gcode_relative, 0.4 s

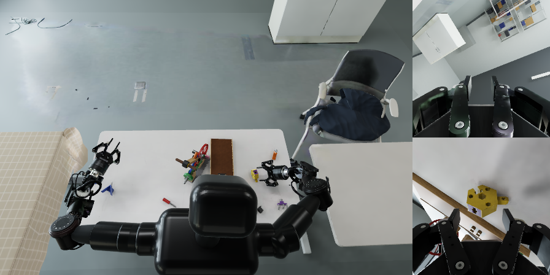R 408 -303 63, 28 60 -75, -84 -23 -50, 67. L 463 455 279, 95 -31 1, 26 83 50, 33. Camera -134 13 1267, 54 -1 -84, 1 -100 2

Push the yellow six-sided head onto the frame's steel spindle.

T1 G91 G1 X1.2 Y2.4 Z0.1 A-3.6 B-0.6 C6.6 S40.1
T2 G91 G1 X0.0 Y0.0 Z0.0 A0.0 B0.0 C0.0 S34.3
